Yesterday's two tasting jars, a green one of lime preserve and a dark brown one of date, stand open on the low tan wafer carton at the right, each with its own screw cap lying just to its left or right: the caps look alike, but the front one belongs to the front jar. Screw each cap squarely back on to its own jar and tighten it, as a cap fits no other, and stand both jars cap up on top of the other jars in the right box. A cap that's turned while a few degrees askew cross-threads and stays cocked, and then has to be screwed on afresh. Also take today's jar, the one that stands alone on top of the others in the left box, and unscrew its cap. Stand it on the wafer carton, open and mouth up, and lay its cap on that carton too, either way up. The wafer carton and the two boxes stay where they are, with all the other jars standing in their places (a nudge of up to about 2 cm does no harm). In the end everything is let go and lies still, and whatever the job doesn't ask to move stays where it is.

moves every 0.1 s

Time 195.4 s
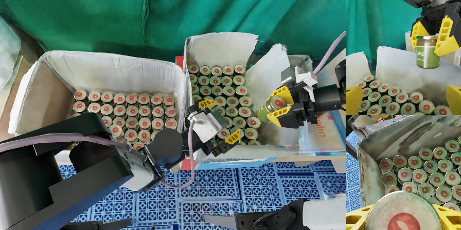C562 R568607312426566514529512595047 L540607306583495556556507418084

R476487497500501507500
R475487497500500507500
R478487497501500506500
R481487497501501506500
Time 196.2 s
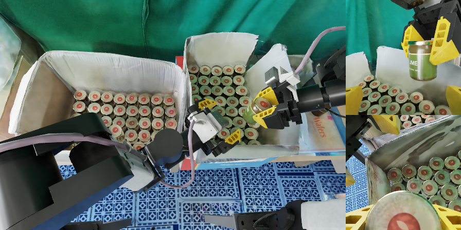C562 R558608310424564508525517595047 L540607306583495556556507418084

R486487497502501505500
R489487497502501505500
R493487498502501505500
R495488499503501505500
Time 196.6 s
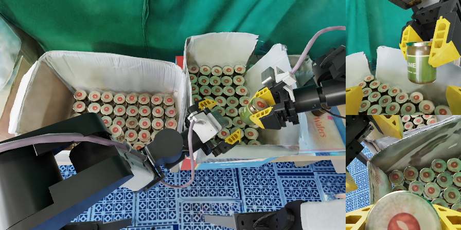C562 R556607310423564508525518595047 L540607306583495556556507418084

R495488500503501505500
R495488500503501505500
R495488499503501505500
R496489500503501504500
R497492499503501503500
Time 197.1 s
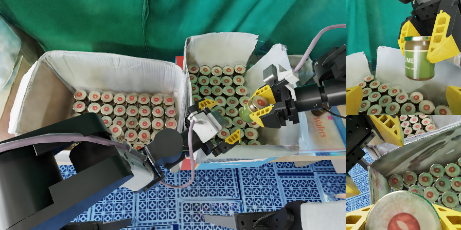C562 R555605310422561510525516596047 L540607306583495556556507418084

R499496499
hold
hold
hold
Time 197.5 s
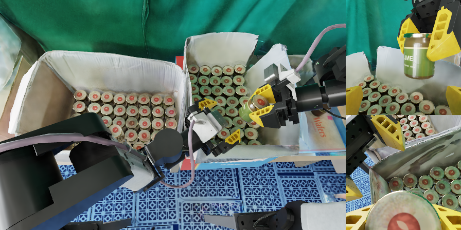C562 R555604310421560511525516596047 L540607306583495556556507418084

hold
R488500500
R476498500
R478497499
R478495497496501501500
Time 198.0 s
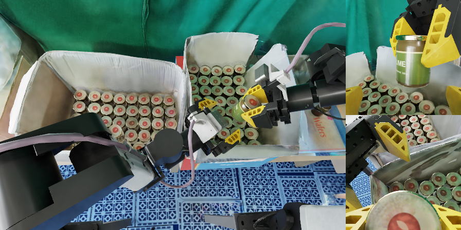C562 R549604310421560511523513596047 L540607306583495556556507418084

R480497498496502500500
R479497497497502500500
R486497497497502500500
R490498496496502500500
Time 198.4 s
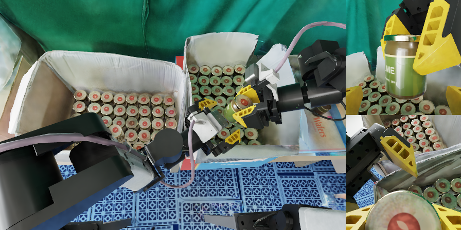C562 R543603309421560511524515596047 L540607306583495556556507418084

R491499496497502500500
R491499495
R491497495
R492498496
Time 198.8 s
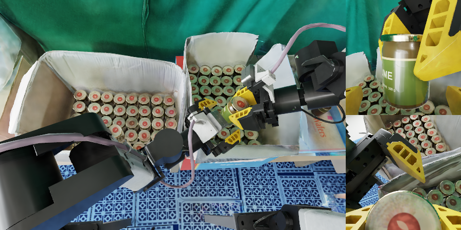C562 R541602307421560510525516596047 L540607306583495556556507418084

R494499498
R495500498
R495500498
R496500498 L500500500500500500478
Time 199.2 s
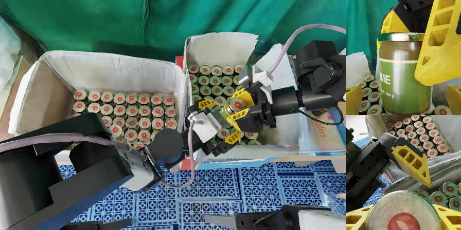C562 R539601306420560510525517595047 L540607306583495556556507418078

R497500499 L500500500500500500478
L500500500500500500490
hold
R500501502
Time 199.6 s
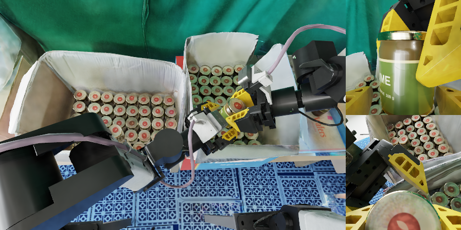C562 R539601306420560510525517595047 L540607306583495556556507418063

R500501502
R500501502 L500500500500500500460
L500500500500500500460
R501501501 L499500500500500500460
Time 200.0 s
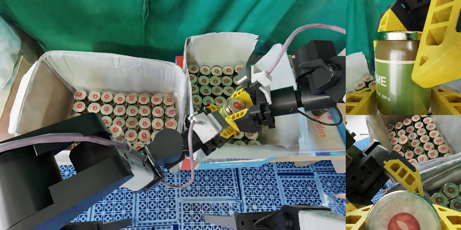C562 R538601306420560510525517595047 L540607306583495555556507417048

R501501501 L499500500500499500460
L499500500500499500460
hold
hold
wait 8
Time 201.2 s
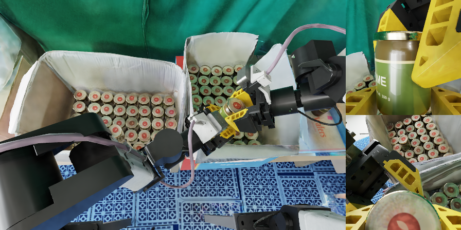C562 R538601306421560510525517595047 L540607306583496555556507417048

hold
hold
R501501501500500499514
R501500501500500499506
hold
